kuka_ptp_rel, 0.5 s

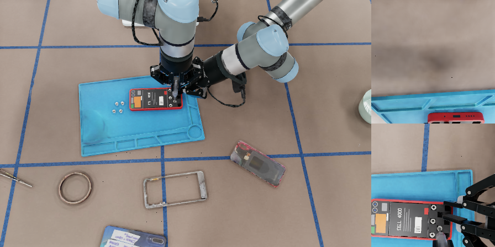R joints 26 -35 83 -96 108 -112, 417 31 98, 0 0 -100, -4 100 0, 15. L joints -27 -121 -71 -171 -116 -180, 382 49 28, 0 -72 -69, 100 0 0, 22. Camera 847 -4 805, -41 7 -91, 6 100 5

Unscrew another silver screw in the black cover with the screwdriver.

R: PTP_REL {A1 0.19, A2 -0.02, A3 -0.23, A4 0.21, A5 -0.03, A6 -37.08}
R: GRIP(0.0)
